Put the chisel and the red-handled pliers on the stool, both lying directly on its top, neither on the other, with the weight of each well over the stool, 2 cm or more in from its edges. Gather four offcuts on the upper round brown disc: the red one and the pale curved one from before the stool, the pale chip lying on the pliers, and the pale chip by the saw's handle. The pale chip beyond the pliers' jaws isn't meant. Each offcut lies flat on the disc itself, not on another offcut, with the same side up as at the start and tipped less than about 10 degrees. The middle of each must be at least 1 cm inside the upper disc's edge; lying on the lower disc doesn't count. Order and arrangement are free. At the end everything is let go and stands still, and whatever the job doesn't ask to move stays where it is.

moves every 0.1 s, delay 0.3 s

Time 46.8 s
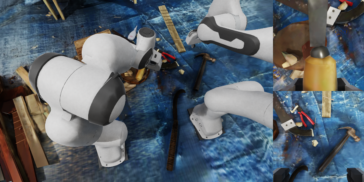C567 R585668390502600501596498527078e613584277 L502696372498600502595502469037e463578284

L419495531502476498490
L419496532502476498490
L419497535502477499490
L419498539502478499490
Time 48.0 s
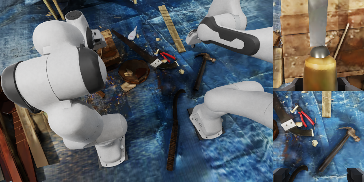C567 R585668390502600501596498527078e613584277 L424691394499600506593498537037e450580292

L489535520
L493527516
L494521515
L494515514
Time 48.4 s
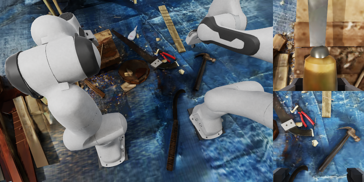C567 R585668390502600501596498527078e613584277 L413700399499600504590499544037e445583303

L495513514
L495510514
L495509514
L495508514
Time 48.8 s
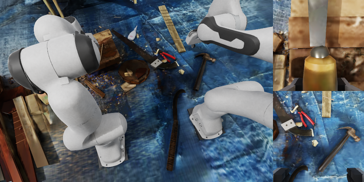C567 R585668390502600501596498527078e613584277 L413705399499600504590499544037e444585307

L495507514
L495507514
L495507514
L495507512501501501521
L496506509501501501521
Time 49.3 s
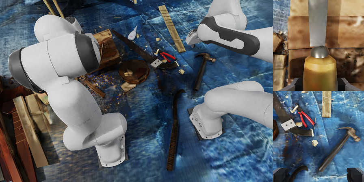C567 R585668390502600501596498527078e613584277 L413705399499600504590499544037e443586307

L498504505500501501516
L499502501
L500501498
L500500497
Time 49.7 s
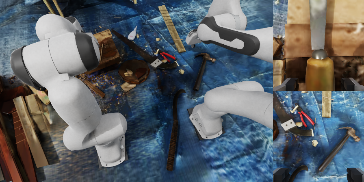C567 R585668390502600501596498527078e613584277 L412707403498600506590499543058e443587310

L500499497
L500499497
L500499497
L501499497
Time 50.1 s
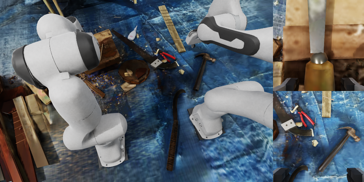C567 R585668390502600501596498527078e613584277 L412707403498600505591499542057e443587311

L501499497
L501499497
L501499497
L501499497
L501499497
L501499498
L500498498
L500498499
L500498499
L500498499
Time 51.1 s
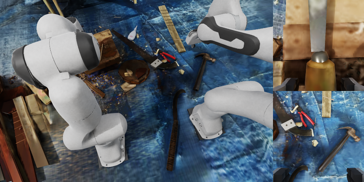C567 R585668390502600501596498527078e613584277 L412708403498600505591500542057e443587311

L500498499
hold
hold
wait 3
R496506504500499500500 L500492500
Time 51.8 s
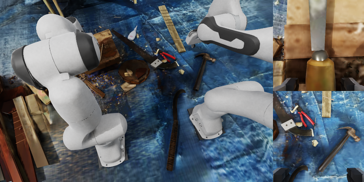C567 R585668390502600501596498527078e613584278 L412707403498600505591500542057e443587310

R492511508500498500500 L500483500
R483525519500494500495 L499462499500499500504
R474539529500490500495 L498444498
R464555540499484500496 L485433484500499500516
R458566547497480500500 L472429470501499500515
R455571552496477499491 L458440453501500500512
R453571557496475499500 L449453440501501500505
